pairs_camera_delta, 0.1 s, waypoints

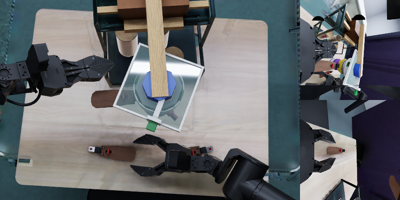R -45 167 1143, -86 0 51, 12 -97 19, 66. L -107 -84 930, 84 -20 50, 34 92 -19, 0. Camera 1206, 0 -20 -98

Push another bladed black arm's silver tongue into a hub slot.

R: position x=-6 y=+1 z=+8 rotation rx=+0.3 ry=+0.0 rz=-0.2 grip=+1 | L: position x=+1 y=+1 z=+8 rotation rx=+0.1 ry=-0.1 rz=+0.2
